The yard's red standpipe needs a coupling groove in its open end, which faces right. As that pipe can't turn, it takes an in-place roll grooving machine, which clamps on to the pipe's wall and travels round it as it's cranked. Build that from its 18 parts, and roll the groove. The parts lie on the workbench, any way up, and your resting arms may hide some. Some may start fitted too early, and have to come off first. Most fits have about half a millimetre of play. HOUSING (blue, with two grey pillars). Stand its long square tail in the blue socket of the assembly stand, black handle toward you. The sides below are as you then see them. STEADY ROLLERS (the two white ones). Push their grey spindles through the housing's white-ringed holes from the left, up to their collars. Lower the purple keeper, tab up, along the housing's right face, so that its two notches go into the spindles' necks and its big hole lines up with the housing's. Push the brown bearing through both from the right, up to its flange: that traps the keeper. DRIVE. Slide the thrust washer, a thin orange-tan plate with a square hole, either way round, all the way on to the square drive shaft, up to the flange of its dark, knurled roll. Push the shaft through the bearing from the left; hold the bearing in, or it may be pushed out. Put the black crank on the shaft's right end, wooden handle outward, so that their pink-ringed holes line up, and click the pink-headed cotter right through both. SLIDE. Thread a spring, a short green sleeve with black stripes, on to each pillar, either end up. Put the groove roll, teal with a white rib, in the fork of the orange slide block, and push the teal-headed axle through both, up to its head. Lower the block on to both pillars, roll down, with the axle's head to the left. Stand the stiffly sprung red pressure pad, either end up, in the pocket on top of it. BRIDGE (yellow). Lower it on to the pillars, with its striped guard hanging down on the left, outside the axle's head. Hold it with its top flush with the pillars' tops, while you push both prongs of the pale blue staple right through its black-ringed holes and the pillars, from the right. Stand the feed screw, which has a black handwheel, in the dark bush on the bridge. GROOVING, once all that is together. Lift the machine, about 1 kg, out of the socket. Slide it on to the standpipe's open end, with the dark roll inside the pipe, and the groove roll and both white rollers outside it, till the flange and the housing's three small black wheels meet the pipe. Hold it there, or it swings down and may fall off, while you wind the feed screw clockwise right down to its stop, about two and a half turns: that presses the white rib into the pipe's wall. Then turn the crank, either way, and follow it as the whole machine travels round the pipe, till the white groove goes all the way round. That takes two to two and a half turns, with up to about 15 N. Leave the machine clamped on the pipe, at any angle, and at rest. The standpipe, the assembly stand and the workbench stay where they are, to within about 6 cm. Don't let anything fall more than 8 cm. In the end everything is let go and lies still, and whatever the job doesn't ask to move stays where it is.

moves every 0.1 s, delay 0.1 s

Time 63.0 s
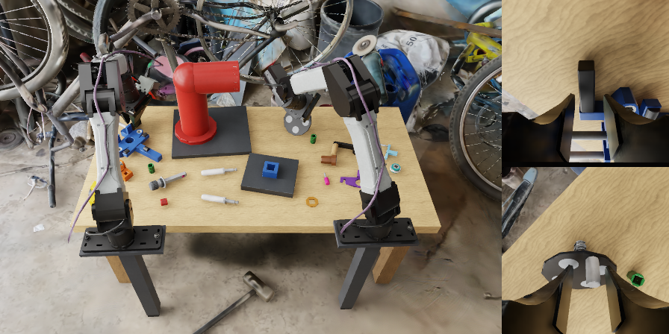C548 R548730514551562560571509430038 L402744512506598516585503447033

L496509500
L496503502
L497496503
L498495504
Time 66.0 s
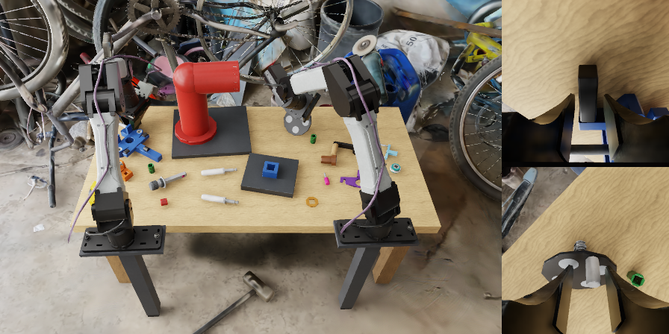C548 R548730514551562560571509430038 L401747512506599516586503449017

L500496502501499500483
L500496501501500500482
L500496502501500500482
L500497501
L500497501
L500497501
L500497501
L500497501
L500497501
L500497501
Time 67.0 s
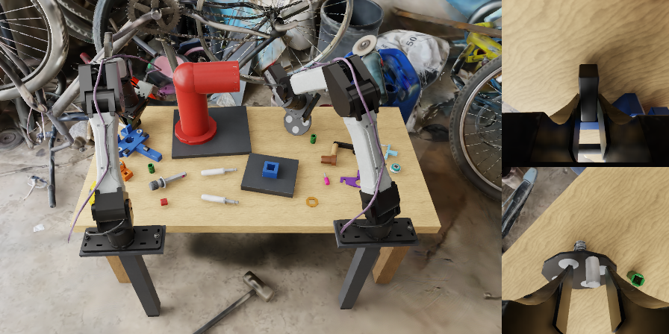C548 R548730514551562560571509430038 L400747512506598516586503449018

hold
hold
hold
hold
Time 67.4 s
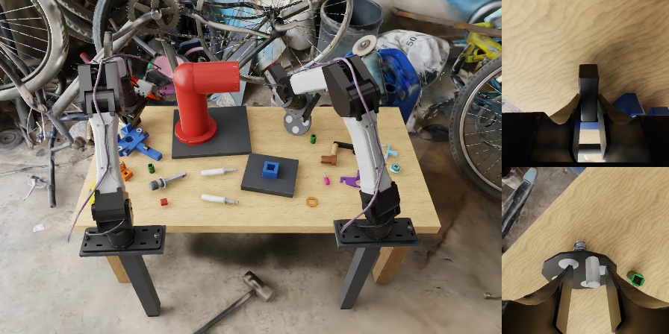C548 R548730514551562560571509430038 L400746513506598517586504449018

hold
R500496495499500499500 L501497496498500500490
R500492490498500499500 L501493493497500500490
R498487487 L501488493497499500490
R495480487 L501483493497498500490
R488476488500499502500 L506477493498495500490
R484476490500497503500 L509473494499493500490
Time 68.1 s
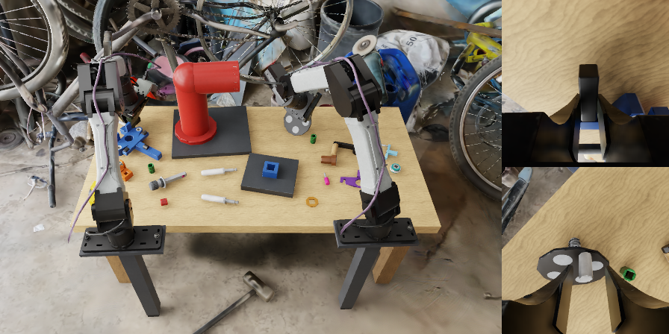C548 R547726511551563558571507430038 L400743512506598518586504450018

R482481491500494508500 L517461492500488500490
R482486490498492513500 L525453488500485500490
R480491482496486518500 L526445480499488500490
R479497474493480522500 L524446472496491500490
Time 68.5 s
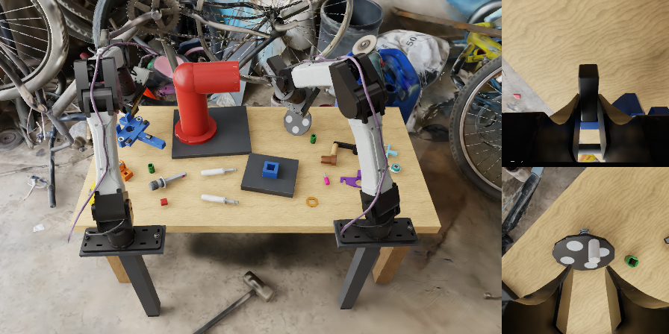C548 R543720506539570560574515435038 L402724513503596528592508461018

R477497463493471527500 L521453467494497501490
R472492458495464531500 L516460466492501501490
R473486452500459533500 L515461472495505501490
R471481450504456533500 L517457479500507501490
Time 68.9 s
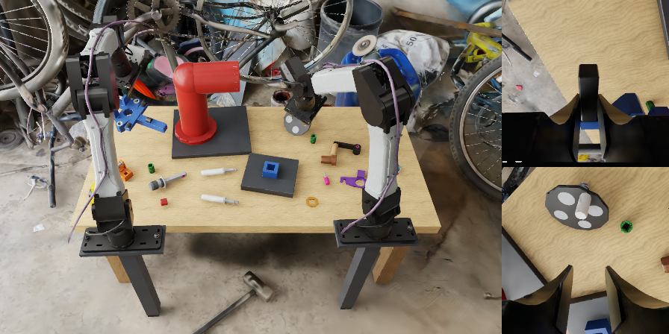C548 R541719489501580559583533455038 L404706506503595530592509463018

R471481446509453532500 L523449487508510501490
R472481444513452530500 L529443494514513501490
R475484443516454527500 L542446497519518499490
R478484444519456525500 L552455498521522497490
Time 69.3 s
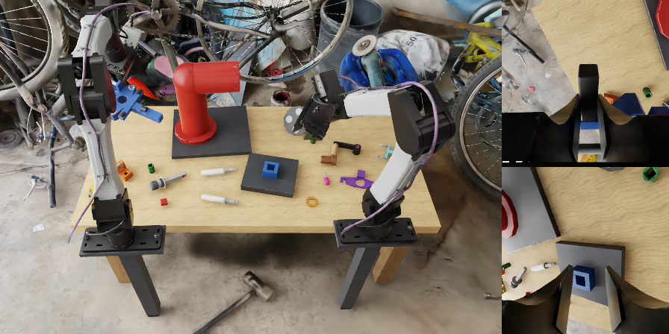C548 R539717472462574556582554484038 L407686503503589545589518459018

R482487452518463521500 L563468500523525495490
R486490459516469517500 L568472506528527494490
R490493472513478512500 L572476507531528493490
R493497480509485508500 L573476508533529493490
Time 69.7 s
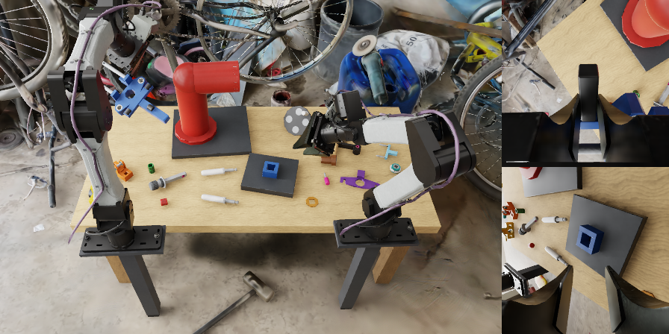C548 R537716457437560549573568512038 L426675494521576562577526442018

R494497489507490506500 L574477506534530492490
R495497495506492504500 L574478504535531492490
R495497498506494504500 L574480501535532492490
R495497499506495504500 L574480499536533493490
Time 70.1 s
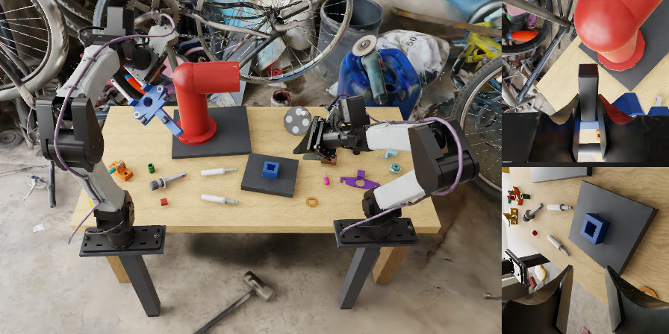C548 R537716455434558547571569515038 L443675485543558569561537430018

R495497499505495503500 L573479497537534493490
R496497499505495503500 L572477495538535493490
R496497500505496503500 L570474493539535493490
R497497501504497502500 L569472490539535494490
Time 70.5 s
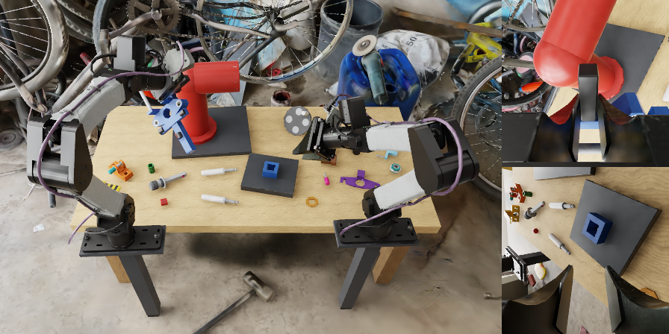C548 R537716455432556547570569519038 L457678478563543564543549425018

R498498501502498501500 L568470486540535494490
R499498502 L566468483541535494490
L563468479542534493490
L561467476543534492490
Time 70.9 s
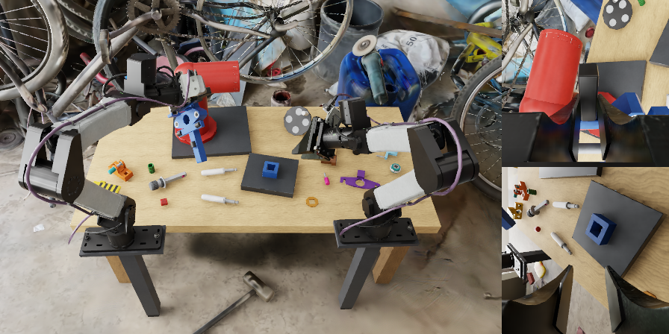C548 R536715455430554546568570522038 L475679469585526547519568429018

L558467472544533492490
L556466469545533491490
L553468468545533490490
L551473466545532490490
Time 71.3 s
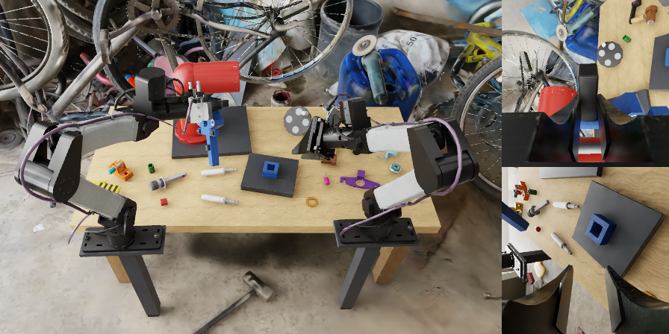C548 R536715455430554546568570522038 L488677459596512524503585447018

L549478465544532489490
L548481462544532488490
L548484463544532487490
L548488464544532486490
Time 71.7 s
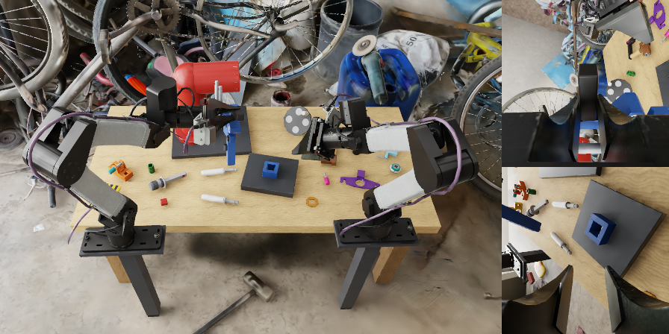C548 R536716455430555546568570521038 L500679449600505496494595470018

L547496469540530485490
L547500474536529485490
L542498484531523485490
L536494490528518485490
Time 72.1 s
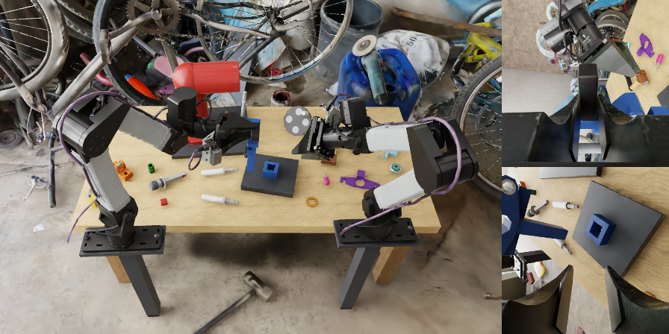C548 R536715455430554546568570522038 L510688444596505473490598482018

L526494494523512486490
L519498495517508489490
L515496495515505490490
L514492495514505490490
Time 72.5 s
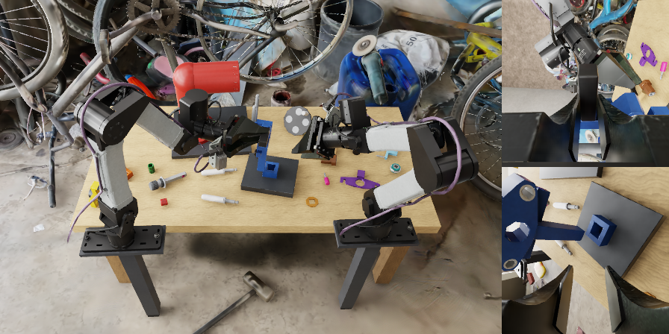C548 R536715455430554546568570522038 L513690444595504468492599488018

L513489495515504490490
L513490495514504490490
L513491495514504490490
L513491495514504490490
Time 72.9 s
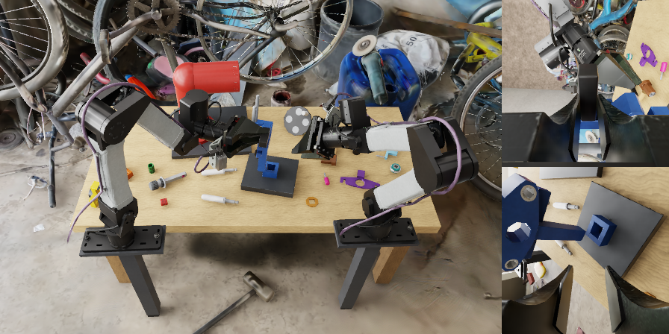C548 R536715455430554546568570522038 L514690443594503467493599489018

L511490496513504491490
L507487499512502491490
L504484501511501492490
L502485502509500493490
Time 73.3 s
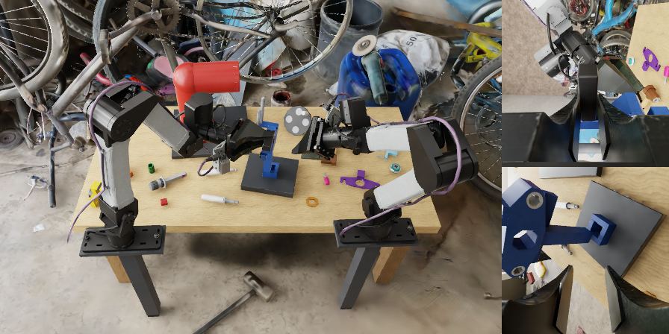C548 R536715455430555546568570521038 L516690442593502464497600496018

L501489501506500495490
L500493500504500496490
L500496500
hold
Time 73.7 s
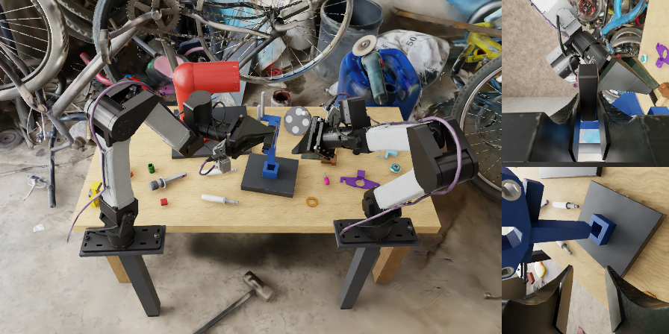C548 R536715455430555546568570521038 L517688442593500464501600501018

hold
hold
L500502500
L500502500
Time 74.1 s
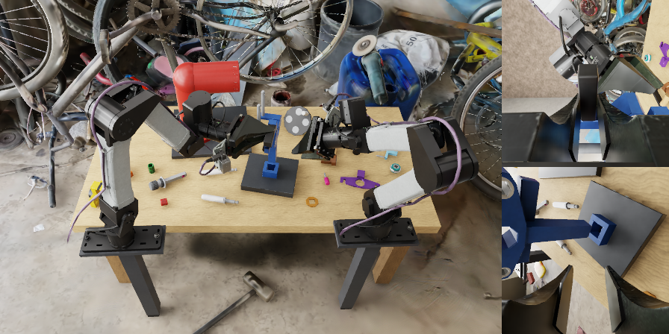C548 R536715455430555546568570521038 L517687442593499463502600502018

L500502500
hold
L500502501
hold
hold
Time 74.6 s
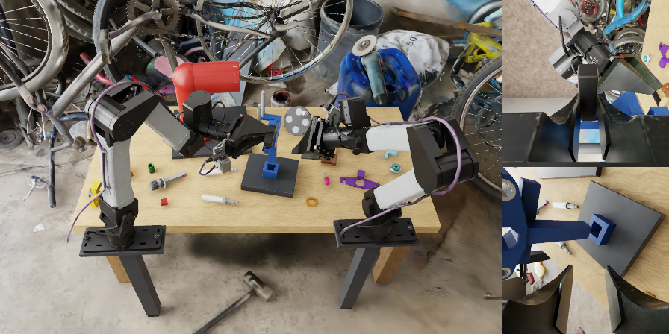C548 R536715455430555546569570521038 L517687442593499463501600501018

hold
L500504501500499501490
L500506501
L501509501500498501490
L501511501
L501512501501498502490
L501511501501497501490
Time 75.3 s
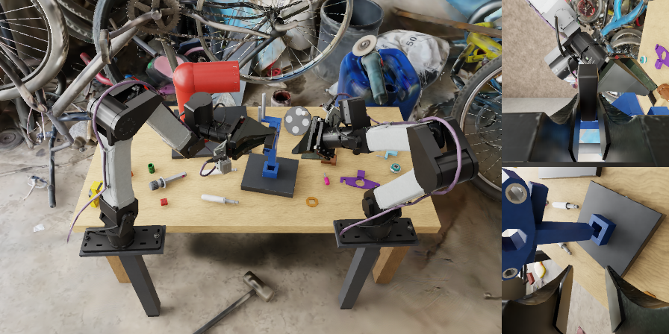C548 R536715455430555546569570521038 L517690442593500463500600500018

L500510501502497501490
L499513501
L498512500
L498510500500498501490
